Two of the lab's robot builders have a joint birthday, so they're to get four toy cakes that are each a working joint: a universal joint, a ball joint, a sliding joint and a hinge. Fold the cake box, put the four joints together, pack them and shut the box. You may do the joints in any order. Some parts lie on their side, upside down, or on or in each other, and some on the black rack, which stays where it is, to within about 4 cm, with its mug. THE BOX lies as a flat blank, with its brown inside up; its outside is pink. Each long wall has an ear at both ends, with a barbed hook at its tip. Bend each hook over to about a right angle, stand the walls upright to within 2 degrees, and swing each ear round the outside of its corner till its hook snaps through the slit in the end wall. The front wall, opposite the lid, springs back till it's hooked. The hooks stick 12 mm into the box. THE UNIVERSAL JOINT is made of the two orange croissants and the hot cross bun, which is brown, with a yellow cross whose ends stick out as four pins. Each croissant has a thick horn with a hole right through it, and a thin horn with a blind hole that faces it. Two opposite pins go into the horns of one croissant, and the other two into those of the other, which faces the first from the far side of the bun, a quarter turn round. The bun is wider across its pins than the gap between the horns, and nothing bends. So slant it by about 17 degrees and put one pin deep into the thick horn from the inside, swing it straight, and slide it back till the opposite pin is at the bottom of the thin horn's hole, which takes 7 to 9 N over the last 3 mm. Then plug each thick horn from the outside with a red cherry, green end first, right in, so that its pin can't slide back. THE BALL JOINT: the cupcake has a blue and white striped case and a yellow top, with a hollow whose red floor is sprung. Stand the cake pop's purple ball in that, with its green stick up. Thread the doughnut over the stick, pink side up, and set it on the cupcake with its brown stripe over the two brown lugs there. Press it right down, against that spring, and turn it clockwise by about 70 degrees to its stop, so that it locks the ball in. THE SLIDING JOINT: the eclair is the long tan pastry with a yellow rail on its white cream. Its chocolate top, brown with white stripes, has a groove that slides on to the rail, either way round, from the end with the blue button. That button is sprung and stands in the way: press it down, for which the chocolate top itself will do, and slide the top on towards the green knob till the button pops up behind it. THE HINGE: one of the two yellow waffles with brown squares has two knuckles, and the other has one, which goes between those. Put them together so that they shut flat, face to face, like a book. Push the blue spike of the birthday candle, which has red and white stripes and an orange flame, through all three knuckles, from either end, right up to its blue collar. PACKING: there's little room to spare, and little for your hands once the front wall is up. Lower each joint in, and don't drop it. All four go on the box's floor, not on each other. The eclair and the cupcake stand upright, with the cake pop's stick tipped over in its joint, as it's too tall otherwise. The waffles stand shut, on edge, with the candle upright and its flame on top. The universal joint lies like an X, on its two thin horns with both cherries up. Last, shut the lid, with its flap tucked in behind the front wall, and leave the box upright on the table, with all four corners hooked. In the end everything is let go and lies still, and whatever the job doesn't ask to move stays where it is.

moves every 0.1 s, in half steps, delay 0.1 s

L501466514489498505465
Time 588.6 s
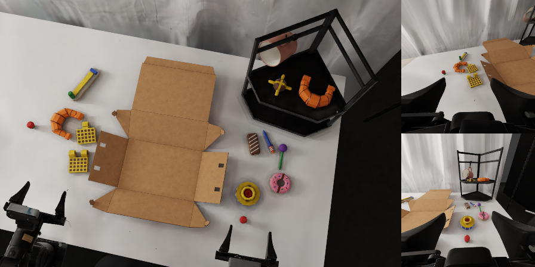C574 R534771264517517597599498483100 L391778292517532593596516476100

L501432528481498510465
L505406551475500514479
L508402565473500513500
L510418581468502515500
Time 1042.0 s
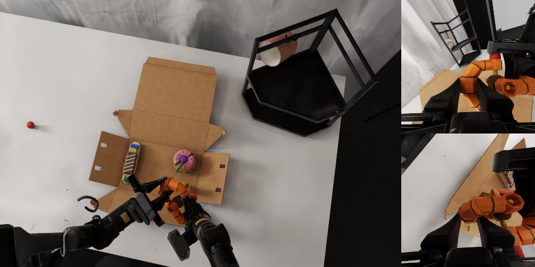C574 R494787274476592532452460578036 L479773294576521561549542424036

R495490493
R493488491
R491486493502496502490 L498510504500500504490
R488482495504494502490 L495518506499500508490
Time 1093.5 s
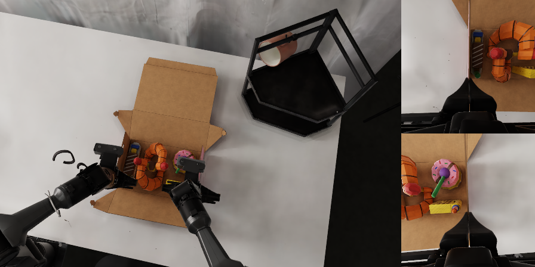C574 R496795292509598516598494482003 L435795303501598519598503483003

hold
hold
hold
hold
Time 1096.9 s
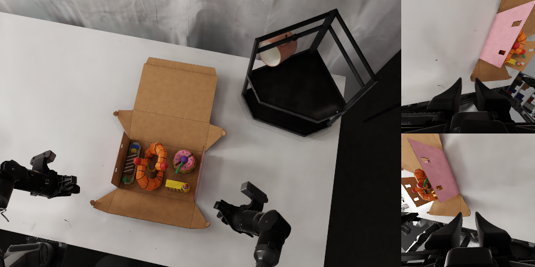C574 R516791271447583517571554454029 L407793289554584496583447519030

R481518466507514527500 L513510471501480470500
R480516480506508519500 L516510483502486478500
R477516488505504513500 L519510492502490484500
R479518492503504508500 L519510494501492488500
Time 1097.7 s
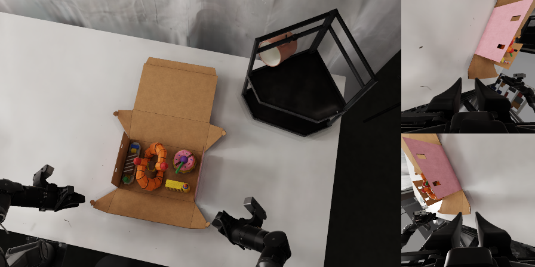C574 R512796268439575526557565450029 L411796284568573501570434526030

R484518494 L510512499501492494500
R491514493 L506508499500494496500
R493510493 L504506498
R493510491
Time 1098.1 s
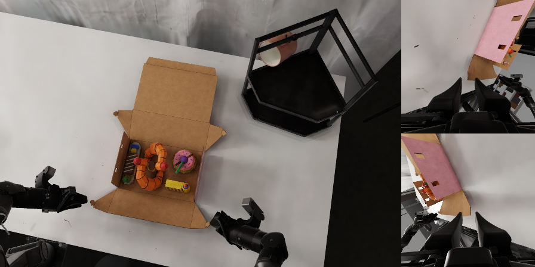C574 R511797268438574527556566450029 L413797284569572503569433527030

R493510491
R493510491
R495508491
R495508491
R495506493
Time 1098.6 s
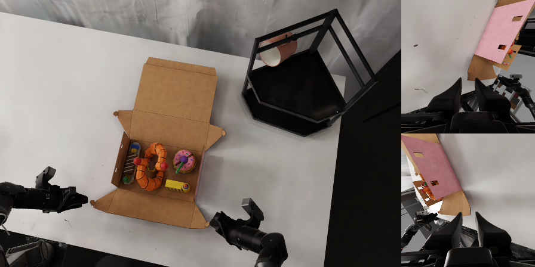C574 R511797267438574527556566450029 L413798284570572503568432528030

R496506496
R496506496
R496506496
R496506496
R496506496
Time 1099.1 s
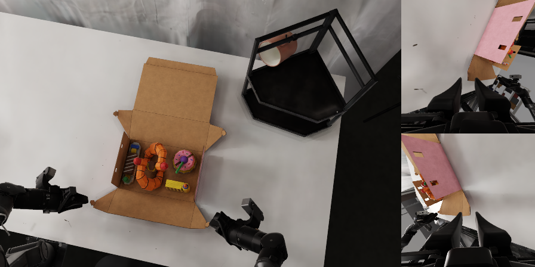C574 R511797267438574527556566450029 L413798284570571503568432528030

R496504496
R498502498
hold
hold
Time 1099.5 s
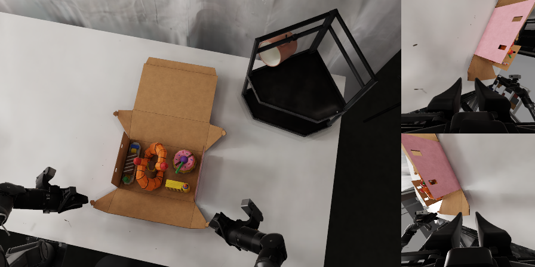C574 R510798267438573527556566450029 L413798284570571503568432528030

hold
R492508501 L508508501
R483516504 L514514501
R481518506 L518518502
R489512505 L514512501
R491510505 L512510501
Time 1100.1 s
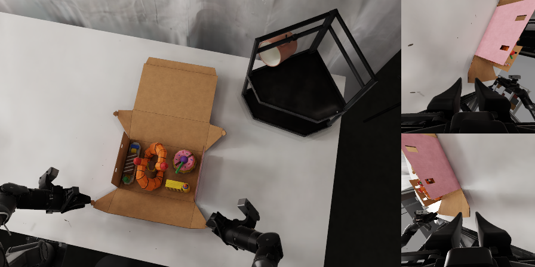C574 R508800268437573527556566450029 L415800284570571504568432529030

R492510503 L512510501
R489512505 L512512499500500498500
R487514505498500502500 L514512499
R487514505 L514512499
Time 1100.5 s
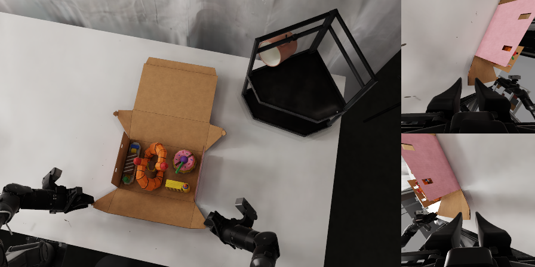C574 R506802268437573526556566450029 L417802284570571504567432529030

R492508503 L510508501
R496504502 L506504501
hold
hold
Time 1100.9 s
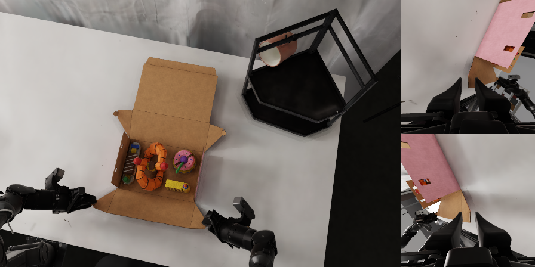C574 R505803269437573526556566450029 L418803285570571504567432529030

hold
R500500498500500500471 L500500498500500500470
R500500498500500500471 L500500498500500500470
R500500500500500500485 L500500500500500500484
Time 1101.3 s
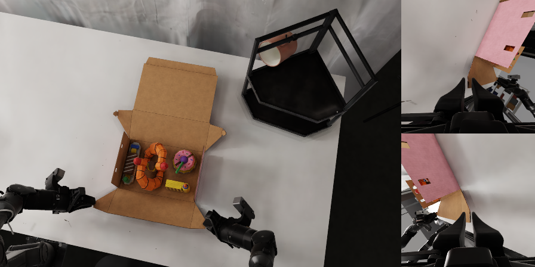C574 R505803269437573526556566449003 L418803284570571504567432529003

hold
hold
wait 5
R500498500499494488498 L502498500501506512499
R500498500496488478498 L502498500504514522499
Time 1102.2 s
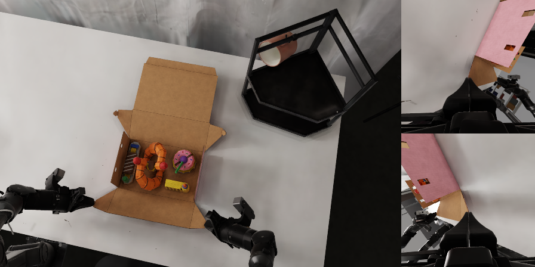C574 R505804269438574526557565450003 L418803284569572504568433528003

R498496502495482469498 L502496500505518531499
R498494502493480467498 L504494500505520533499
R498494504495482465498 L504494500507520535499
R498492504495482465498 L504494500507520535499
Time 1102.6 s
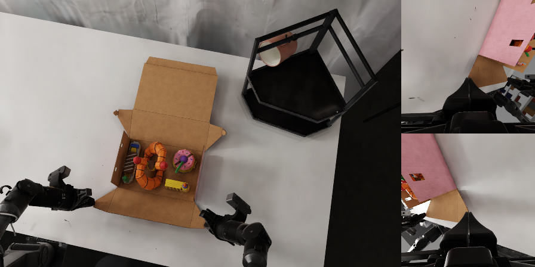C574 R505804269450585516573551455003 L418804284555583499582446518003

R498492504495482467498 L504492502507518535499
R498490504495482467498 L504492502507518535499
R498490504497482468498 L504492502507518535499
R497492506497480466498 L504492502509518533499
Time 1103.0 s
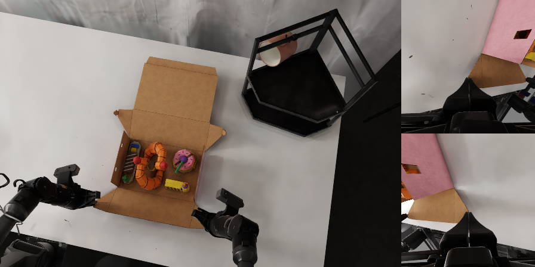C574 R505804269466594508586535462003 L418804284537593496593463505003

R497492506495480465498 L504492502509518533499
R497492508495480465498 L504492502507518533499
R497492506495482465498 L504492504507518535499
R497492506495482467498 L504492504509518535499
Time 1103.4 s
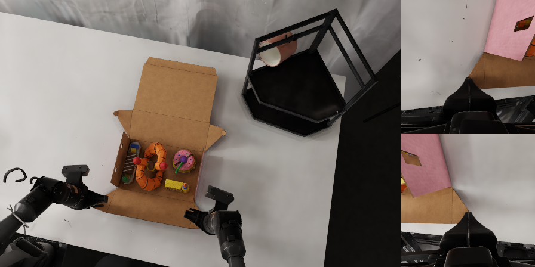C574 R505803269484599502595516472003 L419803284518598497598482493003

R497494506497482468498 L504494504509518535499
R497494506497482466498 L504494504509520535499
R497494506495482465498 L503494506509518535499
R497494508495480465498 L503494506509518535499
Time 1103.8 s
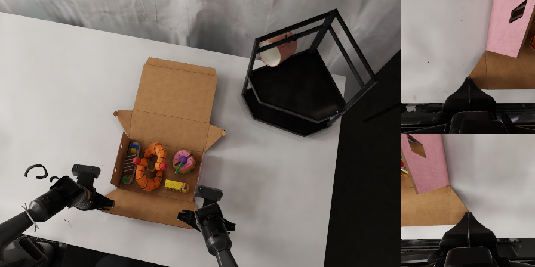C574 R504803269503600497599496484003 L419803284498600499598502481003

R499494508498488478498 L503494506506512523499
R499494506501494488498 L503494506505506513499
R499494506 L503494506
R497494506 L503494506
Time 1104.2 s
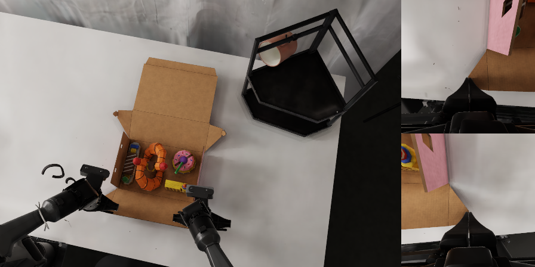C574 R504803269512599495599487489003 L419803284488599501596512475003

R499494508 L503494506
R499494508 L503494506
R499494506 L503494506
R499494506 L502496504
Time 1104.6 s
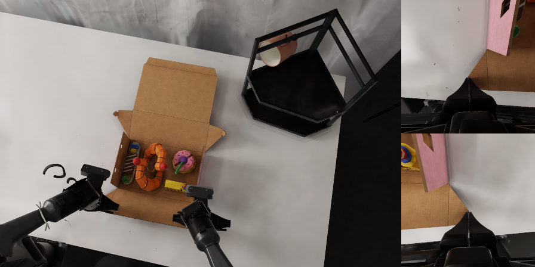C574 R504803269513599495599487490003 L419803284487599501596513475003

R499494508 L502498504
R499494508 L502498504
R499494506 L502498504
R499494506 L502498504
R499494508 L502498502
R499494508 L502498502
R499494508
R499494506 L502498504
R499494508 L502498504
R497496506
R497496506504500500514 L502498502502498498515
R499496506504500500514 L502498502502498498515
R499496506504500500510 L502498502502500498510
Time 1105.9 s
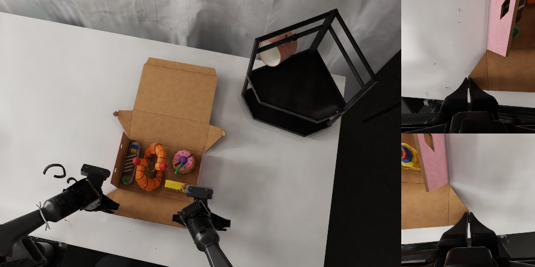C574 R504803269513599496599487490015 L419803284487599501596513477016

R499496506
R499496506
R499496506
R497470508 L504470502
R495444508 L506440501
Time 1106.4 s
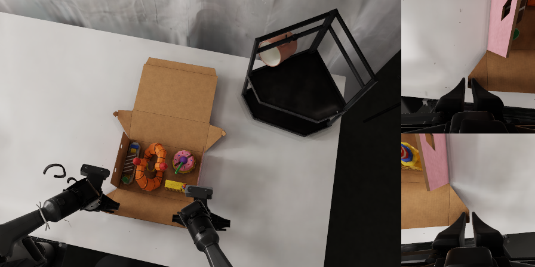C574 R504803269513599496599487490015 L420802284488599502597512477016

R498426522513500507500 L534420523505504488500
R503420534521500512500 L558414546510504477500
R517434532525498514500 L561428558510506475500
R534446525525498514500 L554442560506506475500
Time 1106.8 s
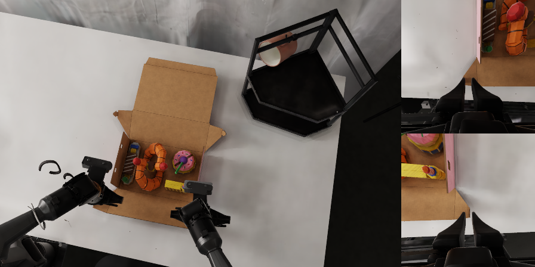C574 R503791273508600505599493490015 L428789292498600509597504476016

R544456520525498514500 L545454557502506478500
R533470513519498510500 L528474539497504488500
R537476508521498508500 L524478543497504488500
R546476504524500506500 L525478553497506486500
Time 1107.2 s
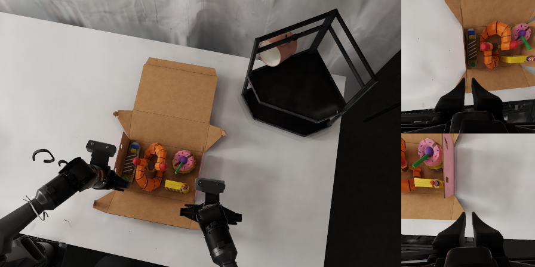C574 R509786276502599515600500490015 L435782300509599511597495475016

R558474504527500507500 L528472567500508484500
R542480504522500504500 L521480550499506488500
R542482500524498502500 L515482552499506488514
R549482497526500501500 L512484561499506486514
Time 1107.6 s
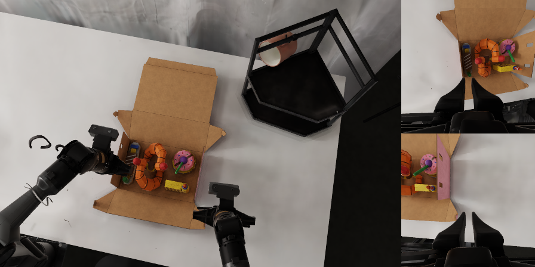C574 R517783276500596527600503491015 L439778310517598512595487473023

R557480493530500497500 L513480574502508482508
R543482496522500496500 L511486555501508486500
R541484494523500494500 L505490557501508488500
R545486490525502492500 L497494568501508486500
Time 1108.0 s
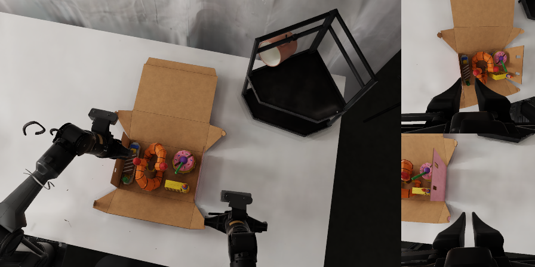C574 R525780274501592538600503491015 L440775321525596513593480470030

R552486485527502491500 L494494580502510484500
R539488490523500492500 L494496560501508488500
R522490498515500495500 L488504557501508488500
R508492503508500497500 L480508562501508486500
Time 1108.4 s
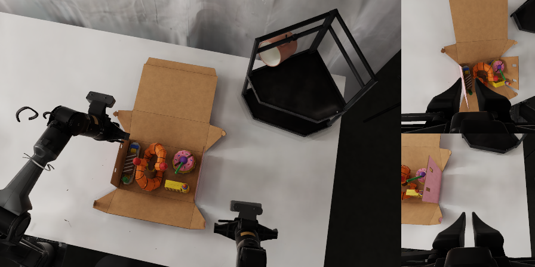C574 R531779272504588548600500491015 L439774333532594514591474467030

R504494504506500499500 L473512574504510484500
R504496504 L478510556501508488500
R504496504 L475516554501508488500
R504496502 L469522555501508488500
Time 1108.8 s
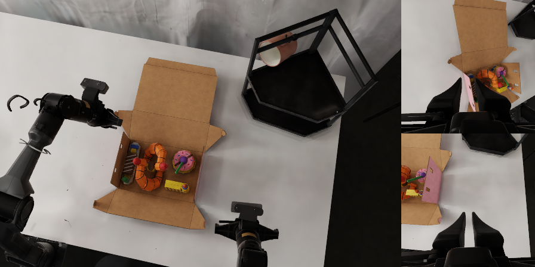C574 R532779272505588548600500491015 L435776344538591514588469463030

R504494502 L462528563501510486500
R504494502 L467522547501508488500
R504496502 L468532539499508488500
R504496504 L466542535497510486500
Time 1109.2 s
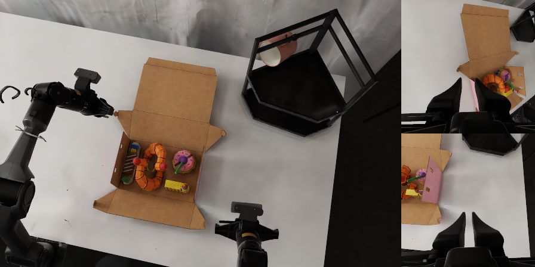C574 R532779272505588548600499492015 L429781353544589514585464461030

R504496504 L464548537496510483500
R504496502 L469540529495508485500
R504494502 L491536511495508489500
R504496504 L508532497495508493500
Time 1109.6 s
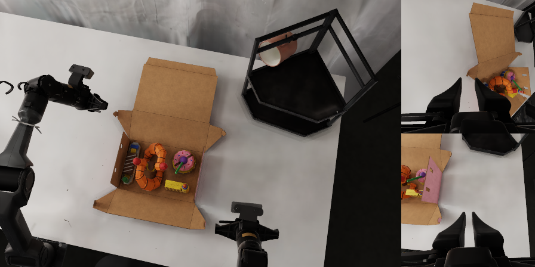C574 R532779272505588548600499492015 L423788358550586511581458459030

R502496504 L515530491494508495500
R502496502 L515528489492506495500
R502496504 L515526487492506495500
R502496504 L513524487492504495500
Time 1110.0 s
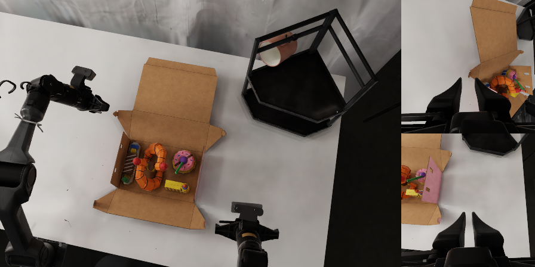C574 R532779272505588548600499492015 L425792358551586507580456459030

R504496502 L511522489494504495500
R504494502 L511522489494504497500
R502496504 L511524489494506497500
R502496504 L511520489494504497500
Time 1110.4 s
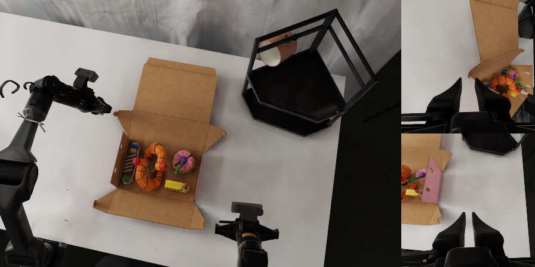C574 R532779272505588548600499492015 L426795357551586505579455459030

R502496504 L507516491496504498500
R504494504 L507508493
R504494502 L505506492
R502496502 L505506492
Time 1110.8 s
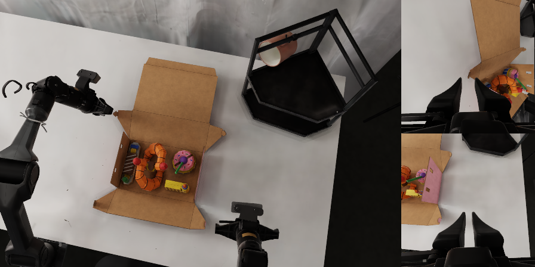C574 R532779272505587548600499492015 L426796357551586504579455458030

R502496502 L505506492
R502498502 L505506492
R502498502 L505506494
R502496502 L503506494
R502496502 L502504496
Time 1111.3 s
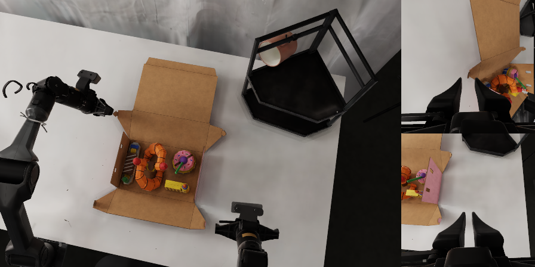C574 R532779272505587549600499492015 L427796356552586503578454458030

R502496502 L500504498
R502496502
R502496502
hold
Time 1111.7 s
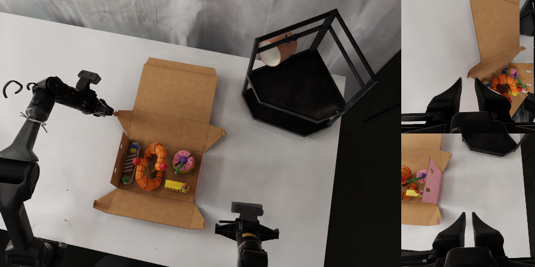C574 R532779272505587549600499492015 L427796356552586503578454458030

hold
hold
hold
hold
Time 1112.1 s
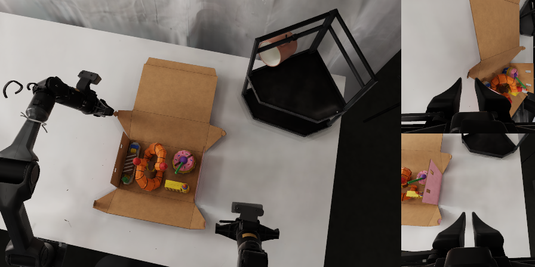C574 R532778272505587550600499491015 L427797356552585502578454458030

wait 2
L508510499
L512518499
L514522499
L510516501
L508514503
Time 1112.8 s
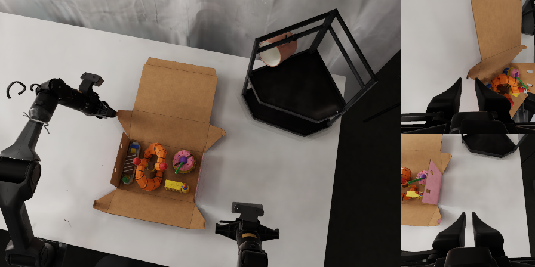C574 R532778272505587550600499491015 L429800355552585501578453458030

L508512503
L510514503
L510514501
L510516503500498502500
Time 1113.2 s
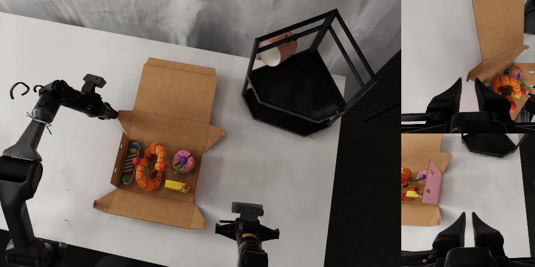C574 R532778272505587550600499491015 L430802355552585501578453458030

L508510503
L504506502
L502500504
L500500504
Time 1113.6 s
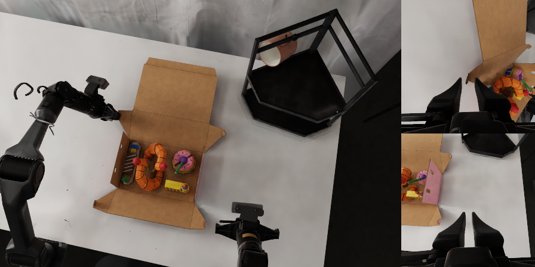C574 R532778272505587550600499491015 L431803355552585501578453458030

L500500504
L498500504
L498500504
L498500504
L500500504
L500498504
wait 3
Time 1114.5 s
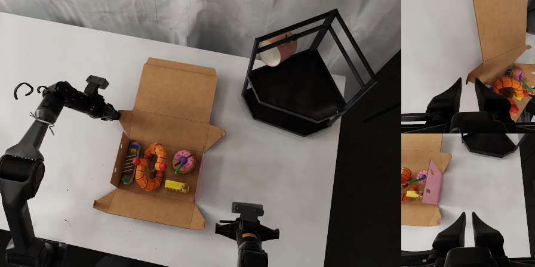C574 R532778272505587550600499491015 L431803355552585501578453459030

hold
L500500504502500500470
L498500504502500500470
L498500502502500500485
hold
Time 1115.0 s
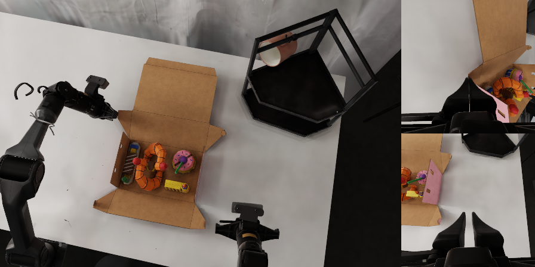C574 R532778272505587550600499491015 L431803355552586501578453459003

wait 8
L502496500
L502496498
L502496498
L502494498
L502494498501494508499
L502496498503490514499
